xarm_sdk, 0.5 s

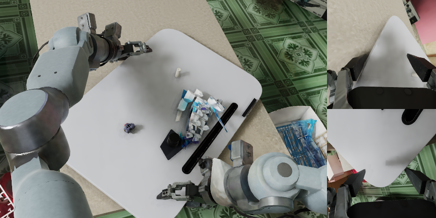R 296 11 39, 19 47 -86, -10 -86 -49, 84. L 772 47 42, 47 -67 -58, -24 -72 65, 84. Camera -2 208 873, 55 -20 -81, -12 -98 16
right.set_servo_cartesian([296.0, 10.6, 39.0, -150.1, -6.9, -10.6])
right.set_gripper_position(707)
left.set_servo_cartesian([771.6, 47.0, 41.9, 131.6, -30.0, 11.1])
left.set_gripper_position(704)

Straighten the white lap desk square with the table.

right.set_servo_cartesian([301.2, -13.5, 84.1, -149.0, -7.7, -11.0])
right.set_gripper_position(695)
left.set_servo_cartesian([770.8, 64.1, 73.6, 132.5, -29.7, 11.2])
left.set_gripper_position(695)
